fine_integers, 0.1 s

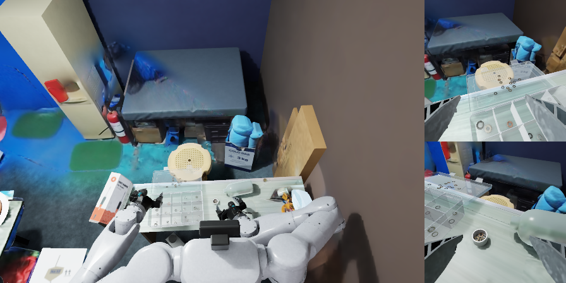R 337 -38 82, 78 35 -52, 43 -90 4, 82. L 358 303 174, 79 -20 -58, -25 -97 -1, 83. Camera -133 9 1284, 57 1 -82, -2 -100 -2
33686,-3827,8184,-25202,-5913,-14296,8223,35782,30275,17435,26770,-3419,13884,8260

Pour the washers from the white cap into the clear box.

30919,-2376,7679,-24382,-6514,-14105,8223,35782,30275,17436,26770,-3419,13884,8260
